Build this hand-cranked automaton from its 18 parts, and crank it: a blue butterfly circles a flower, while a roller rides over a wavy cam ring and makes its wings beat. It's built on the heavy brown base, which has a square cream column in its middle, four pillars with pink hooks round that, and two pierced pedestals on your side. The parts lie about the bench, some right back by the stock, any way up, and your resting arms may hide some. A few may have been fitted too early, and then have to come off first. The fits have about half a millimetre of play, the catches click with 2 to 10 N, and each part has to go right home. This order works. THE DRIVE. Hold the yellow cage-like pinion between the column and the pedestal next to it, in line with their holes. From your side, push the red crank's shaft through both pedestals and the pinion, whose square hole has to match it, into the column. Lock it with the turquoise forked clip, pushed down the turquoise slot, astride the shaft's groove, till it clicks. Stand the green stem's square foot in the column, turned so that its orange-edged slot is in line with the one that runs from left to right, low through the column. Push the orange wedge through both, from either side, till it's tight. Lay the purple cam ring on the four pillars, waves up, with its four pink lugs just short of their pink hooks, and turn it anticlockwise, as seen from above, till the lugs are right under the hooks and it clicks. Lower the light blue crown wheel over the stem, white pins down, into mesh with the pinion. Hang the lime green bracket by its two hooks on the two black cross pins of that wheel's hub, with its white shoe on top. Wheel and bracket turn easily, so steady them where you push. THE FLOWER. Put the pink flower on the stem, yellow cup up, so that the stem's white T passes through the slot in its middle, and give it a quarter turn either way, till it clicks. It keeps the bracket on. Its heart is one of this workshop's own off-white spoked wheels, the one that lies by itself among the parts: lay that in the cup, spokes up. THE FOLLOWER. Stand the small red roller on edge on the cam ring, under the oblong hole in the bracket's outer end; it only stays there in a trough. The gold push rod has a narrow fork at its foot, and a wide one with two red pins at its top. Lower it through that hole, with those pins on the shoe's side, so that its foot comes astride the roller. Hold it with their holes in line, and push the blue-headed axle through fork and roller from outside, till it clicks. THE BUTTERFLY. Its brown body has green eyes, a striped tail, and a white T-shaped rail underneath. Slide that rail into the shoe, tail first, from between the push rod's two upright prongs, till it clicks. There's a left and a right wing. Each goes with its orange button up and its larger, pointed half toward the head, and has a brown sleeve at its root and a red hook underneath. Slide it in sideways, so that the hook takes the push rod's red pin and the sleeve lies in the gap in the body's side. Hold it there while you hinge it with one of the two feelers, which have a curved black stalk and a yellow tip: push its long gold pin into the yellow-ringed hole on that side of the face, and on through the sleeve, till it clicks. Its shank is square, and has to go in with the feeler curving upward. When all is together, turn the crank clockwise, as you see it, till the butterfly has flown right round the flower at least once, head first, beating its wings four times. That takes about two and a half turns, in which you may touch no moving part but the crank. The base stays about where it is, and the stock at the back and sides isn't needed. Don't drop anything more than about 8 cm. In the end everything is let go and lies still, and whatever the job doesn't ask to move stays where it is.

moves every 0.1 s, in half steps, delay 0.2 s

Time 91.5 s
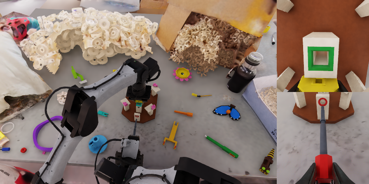C553 R495677320511549587599500487020 L503673372503599516599499483038

L505556503494500503490
L505556503494500503490
L505556503494500503490
L505548505496498501490
L505540507
L505534507498498498490
L503530510
L503524510500498498490
L504520512
L504518512501498496490
L504514512
L503522510
L505530509498498498490
L505536507
L507542507496498501490
L507546505
L507552505494500501490
L506556503494500503490
L505562503492500503490
L505562503492500503490
L506560503492500503490
L506560503492500503490
L505560503492500503490
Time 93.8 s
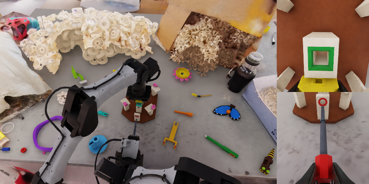C553 R495677320511549587599500487020 L503673372503599516599499483038

L505560503494500503490
L505560503494500503490
L505560503494500503490
L505560503494500503490
L505552505496498501490
L505544507
L505538507498498498490
L503532510
L503528510
L503524510499498496490
L504520512
L504516512
L503522510
L503530510
L505536507498498498490
L507542507
L507548505496500501490
L507554505
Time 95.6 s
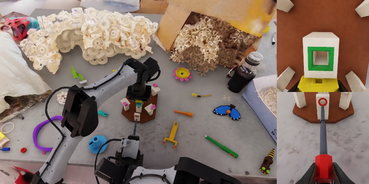C553 R495677320511549587599500487020 L503673372503599516599500483038

L505558503494500503490
L505564503492500503490
L505562503492500503490
L506562503492500503490
L505562503492500503490
L505562503494500503490
L505562503494500503490
L505562503494498503490
L505562503494498503490
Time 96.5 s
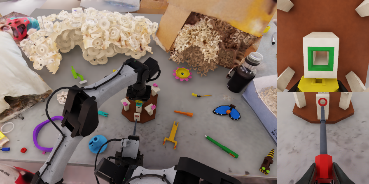C553 R495677320511549587599500487020 L503673372503599516599500483038

L505562503494500503490
L505554505494500501490
L505546507496498501490
L505540507498498498490
L503534510
L503528510500498498490
L503524510
L504520512501498496490
L504516512
L503524510
L503530510500498498490
L505536507
L505542507496500501490
L505548505
L507554505494500501490
L505558503494498503490
L505564503492500503490
L505564503492500503490
L505562503492500503490
L505562503492500503490
L505562503492500503490
L505562503492500503490
L505562503492498503490
